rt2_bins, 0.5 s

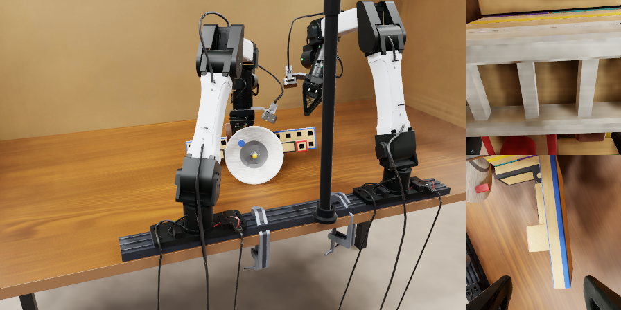R 304 -163 151, -29 43 -86, 76 -44 -48, 49. L 315 35 78, -25 7 -96, -89 37 26, 83. Camera -722 420 517, 87 -30 -40, -33 -95 -1

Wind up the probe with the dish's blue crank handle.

0 132 111 177 139 72 127 123 130 131 186 107 95 130 32
